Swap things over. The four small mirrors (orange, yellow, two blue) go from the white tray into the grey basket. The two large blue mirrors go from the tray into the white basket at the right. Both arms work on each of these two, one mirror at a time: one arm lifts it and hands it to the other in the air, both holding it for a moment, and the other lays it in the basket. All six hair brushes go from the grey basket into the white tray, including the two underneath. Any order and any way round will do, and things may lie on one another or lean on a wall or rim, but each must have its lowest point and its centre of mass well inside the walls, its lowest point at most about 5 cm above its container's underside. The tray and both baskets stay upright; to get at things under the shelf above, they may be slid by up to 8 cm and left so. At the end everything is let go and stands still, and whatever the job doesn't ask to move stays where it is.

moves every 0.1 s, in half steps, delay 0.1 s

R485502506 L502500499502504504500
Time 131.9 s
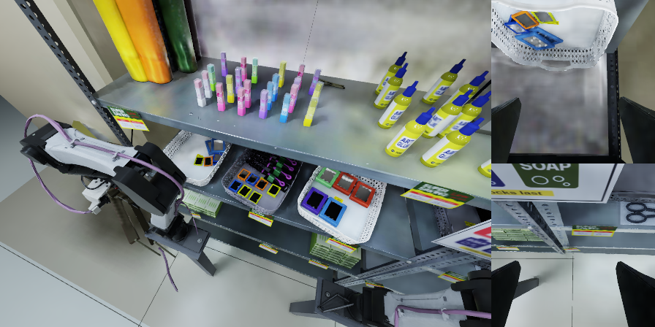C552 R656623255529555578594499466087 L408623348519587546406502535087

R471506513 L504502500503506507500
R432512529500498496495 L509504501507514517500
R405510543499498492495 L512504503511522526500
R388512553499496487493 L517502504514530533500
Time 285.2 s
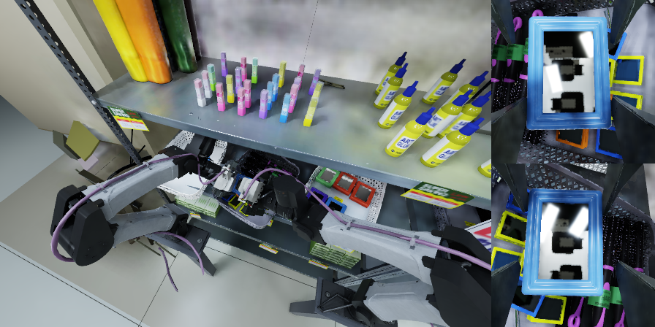C552 R505643335433539563540446575087 L494644338584551485458547423073

R508506503 L498514490492502501490
R508506503 L499512492494502501490
R510506502 L499512492494502501490
R511506504 L498510490494502501490
R511506504 L498510490494502501490
R508506503 L499510492494502501490
R508506503 L498510490494502501490
R511506504 L498510490494502501490
R511506504 L498510490494502501490
R508506503 L498510490494502501490
R508506503496502500460 L500510489494502501490
R510506502496504500460 L500510489494502501490
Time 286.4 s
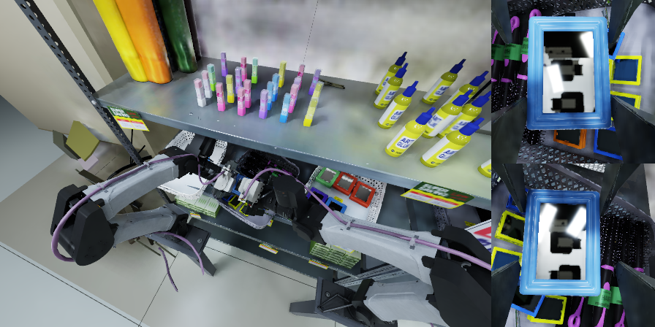C552 R504643334433539563539447575080 L494644338584552485457547423073

R510498509500506500460 L498512490494502501490
R512498508500504500460 L498510490494502501490
R512498508500504500460 L498510490494502502490
R512498508 L498510490494502501490
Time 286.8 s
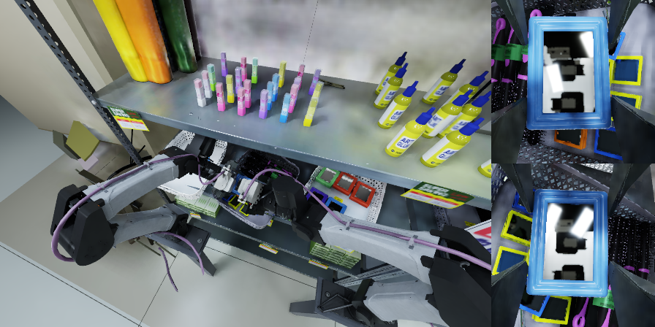C552 R504644334432540562539448576073 L494644338584551485457547423073

R512498508 L499510492494502501490
R512498508 L498510490494502501490
R510498509 L498510490494502501490
R510498509 L498510490494502501490
R510498509 L498510490494502501490
R510498509 L498510490494502501490
R510498509 L498510490494502502490
R510498509 L500508489
R510496509 L499506492
R510496509 L498508494
R510496509 L498506494
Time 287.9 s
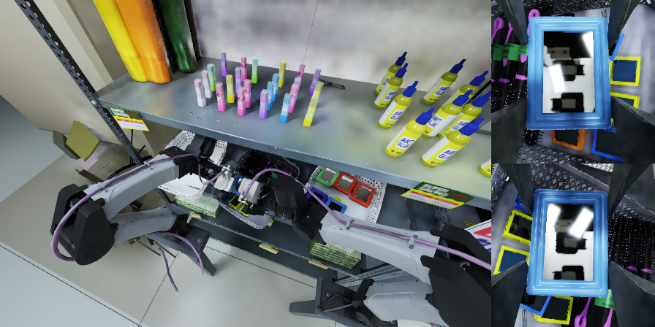C552 R504644334432540561539449577073 L494644338584551484458546422073

R510496509502506499490 L498506494
R510496509502506499490 L498506494
R508496508502506499490 L500506496498502501515
R508496509502506499490 L500506496498502501515
R510496509502506499490 L498506494498502501513
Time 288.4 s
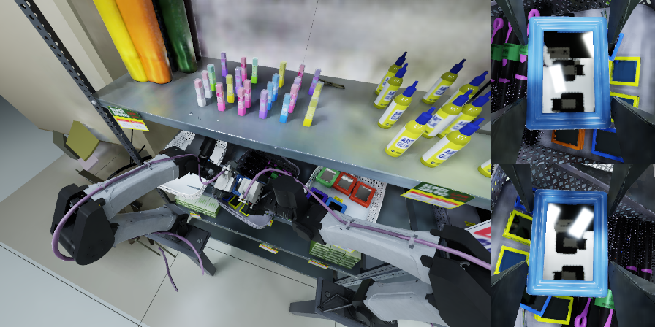C552 R504644334432540561539449577073 L494645338584551484457545422080

R503496503 L498504496
R503496503 L498502496
R503496503 L498502496
R503496503
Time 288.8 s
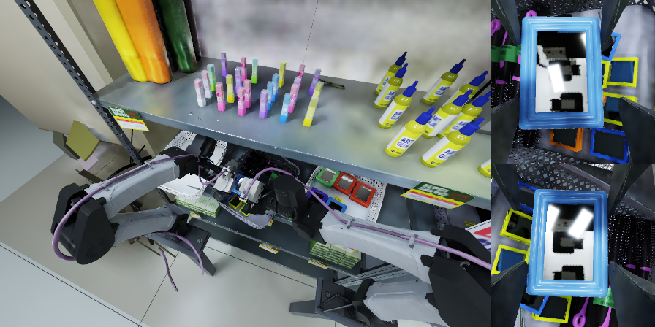C552 R505644334432541562539449577073 L494645337584551483457545422087

R503496503
R503496503 L493494499
R503496503 L487484501500498500500
R504496505 L474466505
R506494508504506500490 L463450510504494498500
R514496513503510501490 L464454528507484495500
